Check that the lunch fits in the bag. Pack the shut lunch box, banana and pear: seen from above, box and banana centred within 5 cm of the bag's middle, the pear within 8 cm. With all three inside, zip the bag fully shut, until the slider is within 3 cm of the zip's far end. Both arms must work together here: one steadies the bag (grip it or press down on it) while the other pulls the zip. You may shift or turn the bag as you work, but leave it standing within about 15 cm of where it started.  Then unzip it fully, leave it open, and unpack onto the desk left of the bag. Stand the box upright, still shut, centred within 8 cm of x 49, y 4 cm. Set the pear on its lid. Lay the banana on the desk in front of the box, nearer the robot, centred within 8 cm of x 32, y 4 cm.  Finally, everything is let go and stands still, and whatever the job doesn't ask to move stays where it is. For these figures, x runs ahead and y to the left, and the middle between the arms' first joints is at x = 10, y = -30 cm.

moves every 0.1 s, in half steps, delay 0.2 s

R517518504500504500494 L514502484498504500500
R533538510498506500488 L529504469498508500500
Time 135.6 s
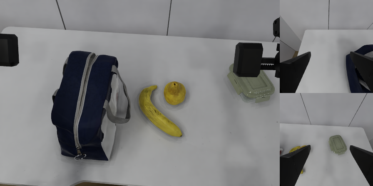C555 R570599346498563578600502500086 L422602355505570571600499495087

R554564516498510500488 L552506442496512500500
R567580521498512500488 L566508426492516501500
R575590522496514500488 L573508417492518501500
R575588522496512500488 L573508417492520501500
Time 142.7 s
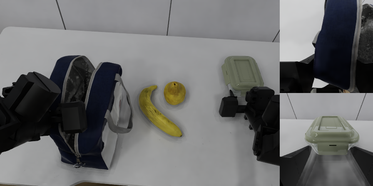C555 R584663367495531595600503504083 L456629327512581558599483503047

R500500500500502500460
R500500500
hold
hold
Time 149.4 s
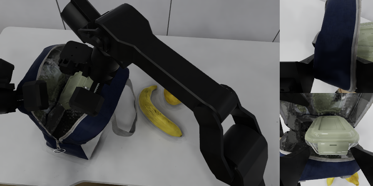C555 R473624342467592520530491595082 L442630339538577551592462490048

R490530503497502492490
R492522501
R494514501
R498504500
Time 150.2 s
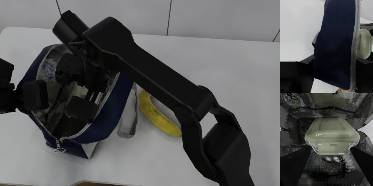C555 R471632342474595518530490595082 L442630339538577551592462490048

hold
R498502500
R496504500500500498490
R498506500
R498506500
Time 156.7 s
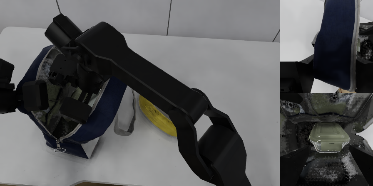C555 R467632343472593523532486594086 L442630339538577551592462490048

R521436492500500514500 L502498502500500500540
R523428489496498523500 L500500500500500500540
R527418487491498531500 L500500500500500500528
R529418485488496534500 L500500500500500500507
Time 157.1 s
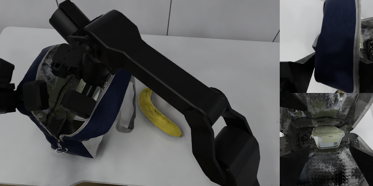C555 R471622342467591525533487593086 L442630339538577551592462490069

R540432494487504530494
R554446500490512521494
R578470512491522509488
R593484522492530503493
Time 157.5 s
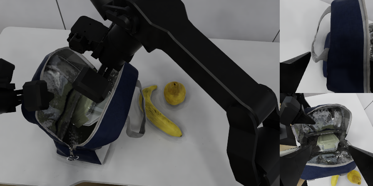C555 R477607341448584519536501593079 L442630339538577551592462490087

R602496529494536497500 L498500500
R606500529495538494500 L496500498502498498500
R606500529495540494500 L489498495510494495500
R606500529493540495500 L485498490515492492500
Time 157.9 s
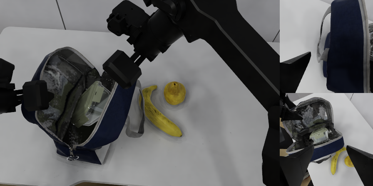C555 R496603345452584526555506583071 L442630339538577551592462490087

R606498531493538495500 L481498488519490492500
R606498529493538495500 L479498488519490492500
R595510526493534495500 L479496488519490490500
R583520523495532494500 L481496488519488490500
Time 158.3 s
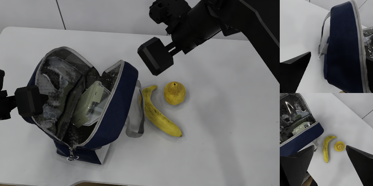C555 R518603351464587534575506565070 L439629337538569561590458491087

R548546517495522494500 L483498488517490492500
R524566513496516496500 L483498490517490492500
R501582506496510496500 L485498492513492494500
R492586505498508496500 L489500493510494495500
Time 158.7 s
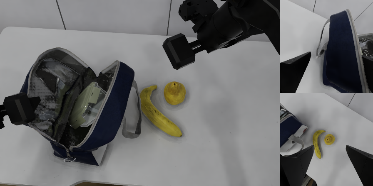C555 R532609355475590536587504550070 L435628335538558572588453492087

R490576503498506496500 L494500497506498497494
R492564503 L498500498502498500494
R496542502 L500500498500500500488
R496528502498502498500 L500500498500500500488
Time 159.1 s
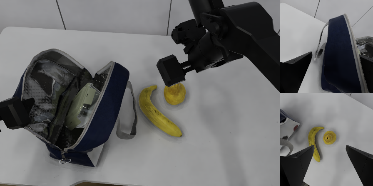C555 R531625356479591536589503545070 L433627334537552577587451492080

R498512502 L498502500500500500488
L498502500500500500488
L498500500500500500494
L500502500500498500488
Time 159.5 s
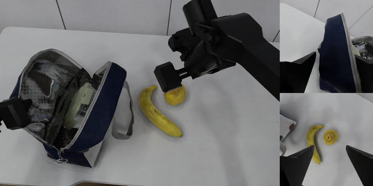C555 R530630356480592535590503544070 L433627334537552577587451492060

L502502500500500500494
L500502500500500500488
L500502500500500500488
L500502500498500500494
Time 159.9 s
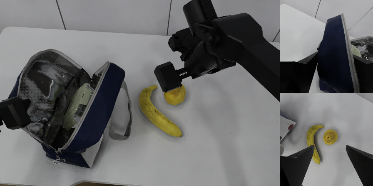C555 R530630356480591535590503544070 L432627334536552577587451493052

L502500500500500500488
L500500500500500500494
L502502498500502500494
L500500498500500500494
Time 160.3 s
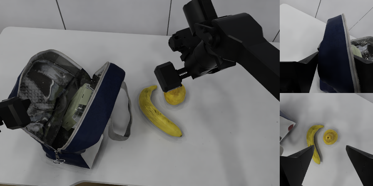C555 R530630356480591535590503544070 L432627334535553577587452493051

L502500500500500500504
hold
hold
hold
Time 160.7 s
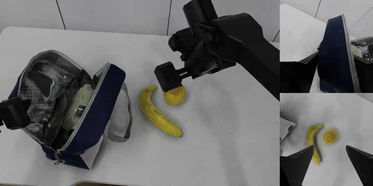C555 R530630356480591535590503544070 L432627334535553577587452493051

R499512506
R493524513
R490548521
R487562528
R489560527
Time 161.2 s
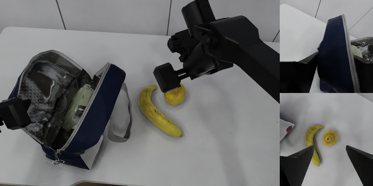C555 R529633358480591535590503544070 L432627334535553577587452493051

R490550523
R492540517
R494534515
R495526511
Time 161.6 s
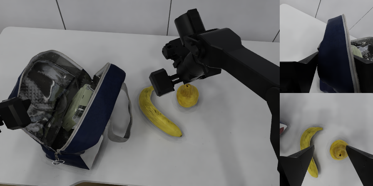C555 R527644362480591535590503544070 L432627334535553577587452493051

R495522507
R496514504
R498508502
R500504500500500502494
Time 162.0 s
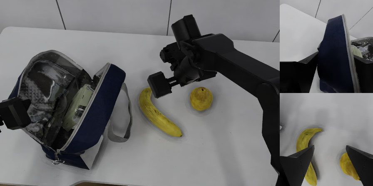C555 R526649364480591535590503544070 L432627334535553577587452493051

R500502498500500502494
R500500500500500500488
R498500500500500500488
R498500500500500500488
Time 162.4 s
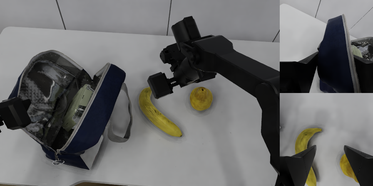C555 R527650365480591535590503544060 L432627334535553577587452493051

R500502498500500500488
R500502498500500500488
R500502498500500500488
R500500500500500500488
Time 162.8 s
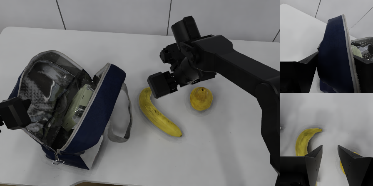C555 R526650365479591535590503544033 L432627334535553577587452493051

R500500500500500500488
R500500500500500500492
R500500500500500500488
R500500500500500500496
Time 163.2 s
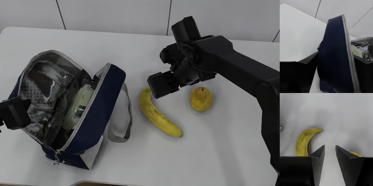C555 R526650364479591536590503544012 L432627334535553577587452493051

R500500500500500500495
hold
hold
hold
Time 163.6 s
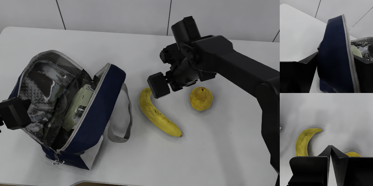C555 R526650365479591536590503544000 L432627334536553577587452493051

hold
R500500500500500500504
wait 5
R509486491500500500540
R516472484500500500540
R534456476500502500540
R545446471498504500538
R563456473498510500521
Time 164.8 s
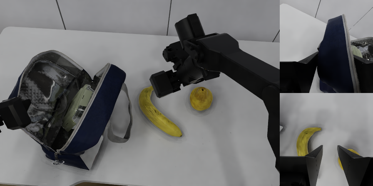C555 R529646363480591536590503543040 L432627334536553577587452493051

R572470476498516498509
R566484483500518498500
R557488486500516500500
R537494490498512500500
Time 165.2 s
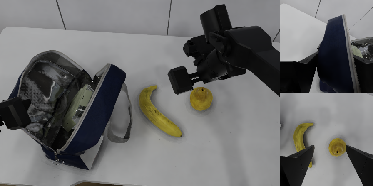C555 R541638358483591537593503536070 L432627334536553577587452493051

R525494493498508500500
R510498495
hold
hold
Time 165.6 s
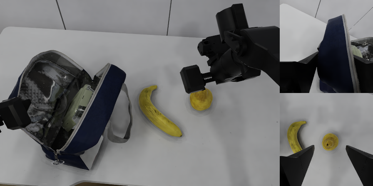C555 R548636357486592537596503529070 L432627334536553577587452493051

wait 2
R498514502
R494526505
R493538507502500500500
R493546511
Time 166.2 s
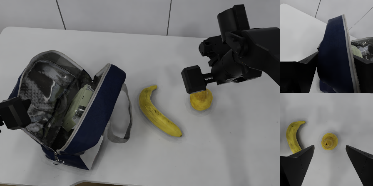C555 R548637357486592537596503529070 L432627334536553577587452493051

R494542515
R496534515
R495526513
R497522510
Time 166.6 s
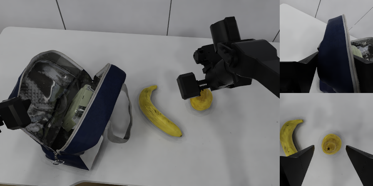C555 R547646358486591538596503529070 L432627334536553577587452493051

R499516506
R498510504
R500504502
hold
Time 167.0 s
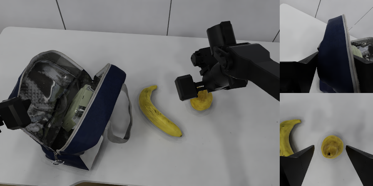C555 R546649360486591538596503529070 L432627334536553577587452493051

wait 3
R500500500500498500494
R500500500500498500494
R498500500500500500488
R498500500500500500488
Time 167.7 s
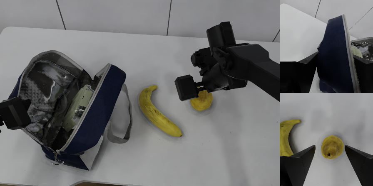C555 R546650360486591538596503529063 L432627334536553577587452493051

R500500500500500500488
R500500500500500500488
R500500500500500500488
R500500500500500500488
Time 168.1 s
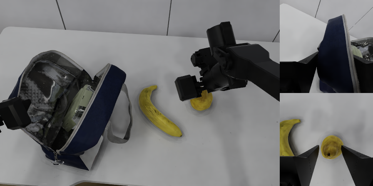C555 R546650360486591538596503529049 L432627334536553577587452493051

R500500500500500500488
R500500500500500500488
R500502500500500500488
R500500500500500500494
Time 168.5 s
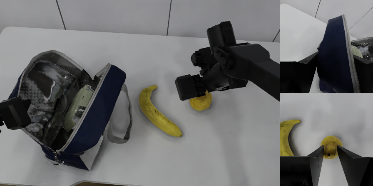C555 R546649360486591538596503529026 L432627334536553577587452493051

R500502500500500500488
R500502500500500500494
R500502498498500500494
R500502498498500500494
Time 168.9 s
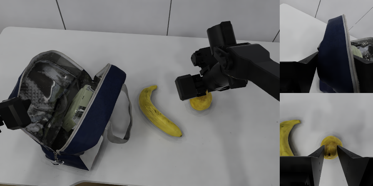C555 R546649361486591539596503529023 L432627334536553577587452493051

R500502500500500500504
hold
R502504498
hold
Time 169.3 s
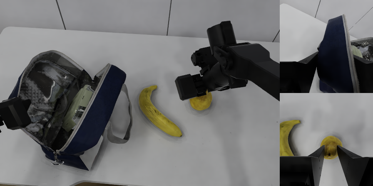C555 R546649361486591539596503529023 L432627334536553577587452493051

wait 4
R500480498
R500460498
R498428502
R498408502
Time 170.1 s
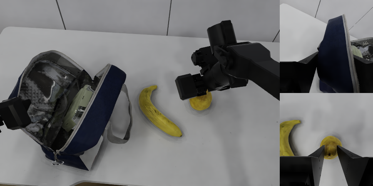C555 R547648360486591538596503529023 L432627334536553577587452493051

R488402497502496502500
R479406490502492502500
R453414479505484506500
R432420471507478507500
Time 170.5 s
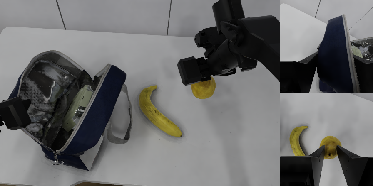C555 R545631360485591538595503530023 L432627334536553577587452493051

R418426465509474507500
R415426463509472507500
R415426461509472507500
R413426461509472509500
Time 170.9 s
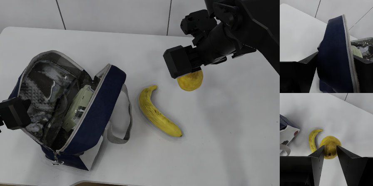C555 R531616355475589539589506544023 L432627334536553577587452493051

R413426461509472509500
R413426461509472507500
R413436459507472507500
R413442455507472507500
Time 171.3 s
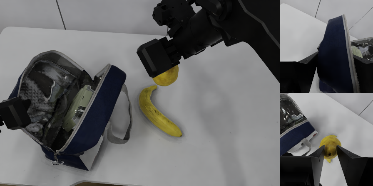C555 R514601348463585538579508561023 L432627334536553577587452493051

R410466450505470508500
R405488444503468506500
R403508440500468504500
R403514438502468504500
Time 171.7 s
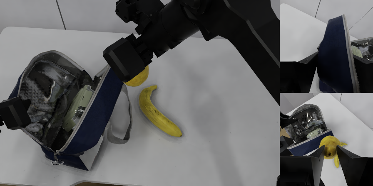C555 R496593339452582532565509576023 L432627334536553577587452493051

R405516438503468506500
R407518438500470504500
R422514446498474504500
R437510457500478504500
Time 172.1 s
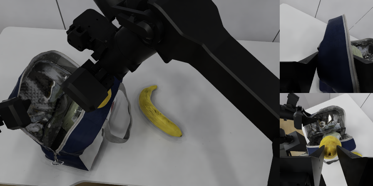C555 R476596326443580521546510588023 L432627334536553577587452493051

R457506473500486502500
R470504481500490502500
R487500491
hold
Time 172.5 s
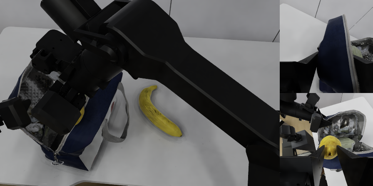C555 R464598318440579512534511594023 L432627334536553577587452493051

hold
hold
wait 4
R498522498501500494500
R496544498501502490500
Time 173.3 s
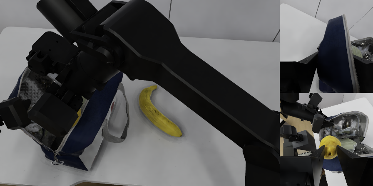C555 R463598317439579511532511594023 L432627334536553577587452493051

R492576499498502484500
R488592499496502480500
R478592502496502482500
R473584507494504487500
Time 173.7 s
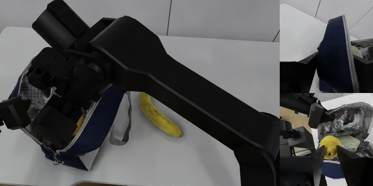C555 R462609317446583512533509594023 L432627334536553577587452493051

R473574509497504492500
R479570506497502494500
R488562503
R498558502500500500500
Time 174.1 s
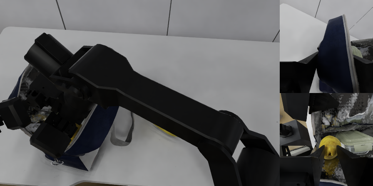C555 R458625318453588510536508593023 L432627334536553577587452493051

R504554502
R508550499500500502500
R506542497
R502538500
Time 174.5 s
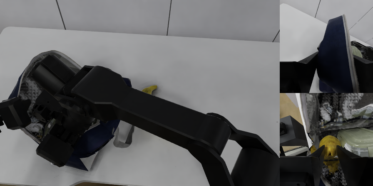C555 R458636318453588510536508593023 L432627334536553577587452493051

R500532498
R502532500
R506530497 L496502500
R508528497 L496502500
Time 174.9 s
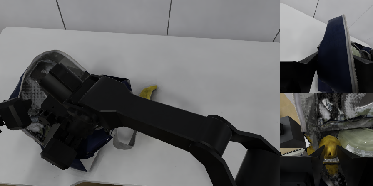C555 R457640318450586512535508593023 L434627333538552577587451491051

R508524495 L494504501
R508524495497500494500 L494504501
R508522497497500494500 L494504501
R508522497497500494500 L492502503
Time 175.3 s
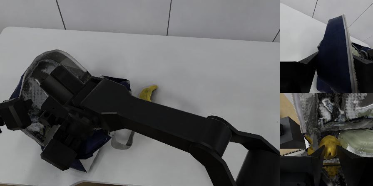C555 R456641318448585512535508593023 L434626333539551577586451490051

R508522497497500494500 L492504501
R508522497495500494500 L494504501
R508520497495500494500 L494504503
R508522495497500494500 L494504501
